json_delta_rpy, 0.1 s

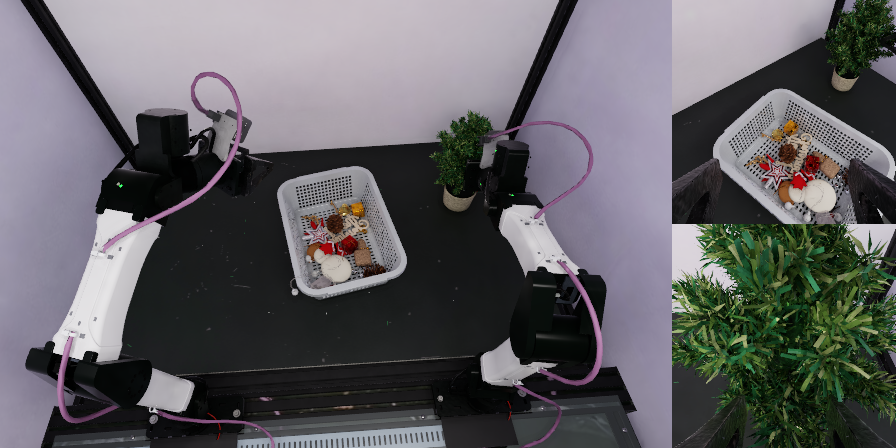R 465 -366 237, 88 -8 -47, -9 -100 1, 41. L 360 122 404, 61 -63 -47, -68 -73 9, 65. Camera -155 -9 927, 57 -1 -82, -6 -100 -3

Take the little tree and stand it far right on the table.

{"right": {"position": {"x": -2.8, "y": 0.1, "z": -8.3}, "rotation": {"roll": 0.0, "pitch": 1.6, "yaw": -0.1}, "grip": 0.73}, "left": {"grip": 0.72}}
